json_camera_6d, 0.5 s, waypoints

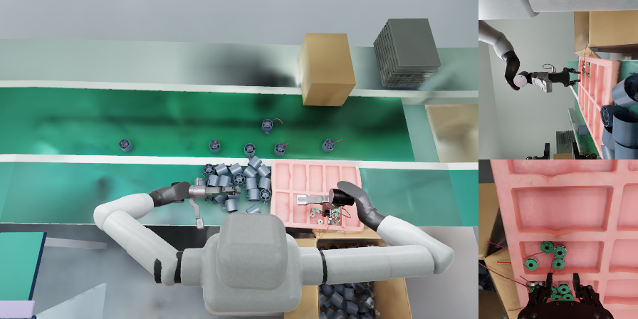R 381 221 1267, 0 32 95, 10 -94 32, 31. L -9 136 1195, 100 -1 0, 0 32 95, 34. Camera 1347, -1 -32 -95
{"right": {"position": [0.381, 0.221, 1.267], "rotation": [-0.995, -0.091, 0.036, 0.097, -0.942, 0.321], "gripper": 0.031}, "left": {"position": [-0.009, 0.136, 1.195], "rotation": [0.009, 0.947, -0.320, 0.004, 0.320, 0.947], "gripper": 0.034}}

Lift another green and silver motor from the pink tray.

{"right": {"position": [0.382, 0.241, 1.305], "rotation": [-0.996, -0.086, 0.033, 0.092, -0.942, 0.322], "gripper": 0.030}, "left": {"position": [-0.009, 0.136, 1.195], "rotation": [0.008, 0.947, -0.320, 0.003, 0.320, 0.947], "gripper": 0.036}}
